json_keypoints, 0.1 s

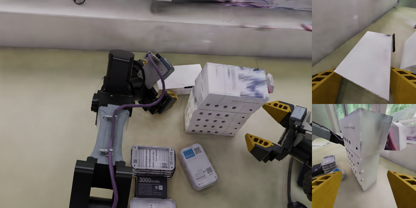R 471 -201 114, 63 77 -6, 77 -63 -2, 92. L 627 1 25, 43 -79 -44, -86 -50 6, 85. Camera 152 199 847, 44 -19 -88, -9 -98 16
{"right": {"points": [395.3, -294.0, 121.6, 427.8, -165.8, 115.3, 514.3, -236.7, 113.5]}, "left": {"points": [575.1, 95.8, 77.8, 581.3, -25.2, 27.9, 671.8, 27.9, 21.2]}}

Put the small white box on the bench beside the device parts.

{"right": {"points": [395.3, -294.0, 121.7, 427.4, -165.5, 115.4, 514.8, -237.0, 113.6]}, "left": {"points": [577.5, 100.2, 113.4, 602.1, -12.3, 66.3, 659.0, 19.6, 65.1]}}
